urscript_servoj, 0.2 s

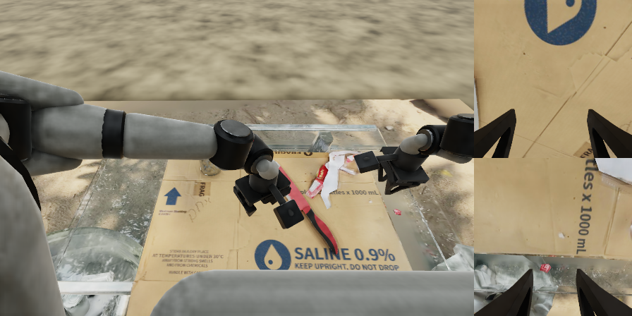R joints -33 80 -46 -120 -11 27 -64, 437 -321 99, 3 0 -100, 100 0 3, 38. L joints -64 39 -85 -118 -27 15 -70, 368 9 107, 0 0 -100, -49 87 0, 62. Torso joints 400. Base. Camera 63 58 586, 69 1 -72, 1 -100 -1
servoj([-0.5818, 1.3969, -0.8116, -2.0929, -0.1857, 0.4671, -1.1090]) # right
rq_move(147) # right
servoj([-1.1201, 0.6792, -1.4922, -2.0633, -0.4764, 0.2554, -1.2298]) # left
rq_move(78) # left
set_torso([0.400])
set_base([0.000, 0.000, 0.0000])

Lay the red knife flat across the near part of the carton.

servoj([-0.5443, 1.4682, -0.7940, -2.0077, -0.1308, 0.3844, -1.0630]) # right
rq_move(140) # right
servoj([-1.0754, 0.4826, -1.4550, -1.9269, -0.4963, 0.2606, -1.2769]) # left
rq_move(104) # left
set_base([0.000, 0.000, -0.0004])
